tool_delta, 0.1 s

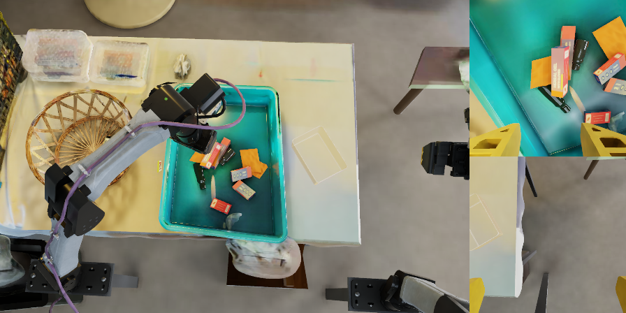R 440 804 257, 0 90 44, 100 2 -3, 93. L -89 951 343, 11 99 10, 90 -6 -44, 39. Camera 1116, 0 95 30, 100 0 0

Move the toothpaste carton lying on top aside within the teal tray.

R500500500 L496508533507492496501
